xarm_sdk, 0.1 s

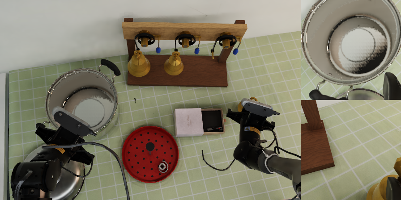R 347 -295 84, 76 -39 -52, -46 -89 0, 12. L 295 234 256, 54 -18 -82, -61 -76 -24, 14. Camera 95 74 987, 33 -5 -94, -15 -99 0
right.set_servo_cartesian([346.7, -295.1, 83.8, -179.9, -59.0, -27.2])
right.set_gripper_position(98)
left.set_servo_cartesian([294.9, 233.8, 255.5, -163.9, -31.2, -47.0])
left.set_gripper_position(119)

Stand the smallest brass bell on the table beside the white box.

right.set_servo_cartesian([353.4, -301.6, 88.6, -179.6, -60.3, -28.1])
right.set_gripper_position(0)
left.set_servo_cartesian([294.8, 233.6, 255.4, -164.0, -31.2, -47.0])
left.set_gripper_position(113)
